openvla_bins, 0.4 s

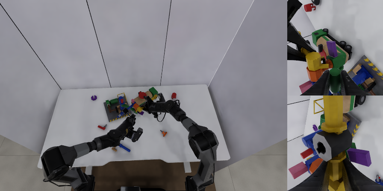R 1 71 1014, -68 4 73, 41 85 33, 16. L -62 143 954, 33 -26 91, -47 78 40, 14. Camera 1071, -1 -56 -83

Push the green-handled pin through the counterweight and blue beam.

128 128 128 128 128 128 0 125 126 129 128 128 128 28
